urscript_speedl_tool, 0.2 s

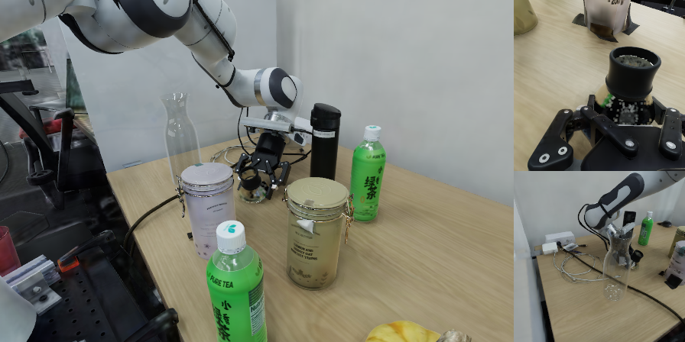R -28 385 641, -37 67 -64, -88 -3 47, 78. Camera 394, -2 44 90, 100 5 0

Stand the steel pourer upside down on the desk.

speedl(in_tool([0.001, 0.002, 0.001, 0.00, -0.01, -0.04]), a=5)
rq_move(143)
